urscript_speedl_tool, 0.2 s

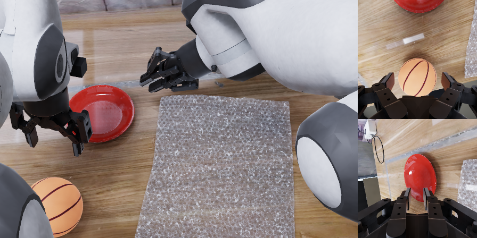R -58 767 618, -76 65 4, 65 76 -4, 22. L -229 729 437, -5 98 -20, 97 0 -22, 79. Camera 894, 0 83 56, 100 0 0

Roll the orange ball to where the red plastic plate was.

speedl(in_tool([0.002, -0.001, -0.004, 0.00, 0.00, 0.00]), a=5) # right
rq_move(188) # right
speedl(in_tool([0.000, 0.000, 0.000, 0.00, 0.00, 0.00]), a=5) # left
rq_move(18) # left
